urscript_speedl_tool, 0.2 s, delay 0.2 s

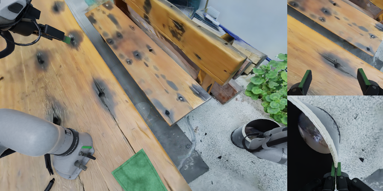R 559 1134 164, 3 100 4, -35 5 -94, 5. L -389 326 451, 18 89 41, 91 0 -40, 91. Camera 1404, -17 87 46, 98 19 0

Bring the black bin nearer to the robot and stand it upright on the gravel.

speedl(in_tool([0.002, 0.042, 0.009, 0.00, 0.00, 0.00]), a=5) # right
rq_move(255) # right
speedl(in_tool([0.000, 0.000, 0.000, 0.00, 0.00, 0.00]), a=5) # left
rq_move(0) # left
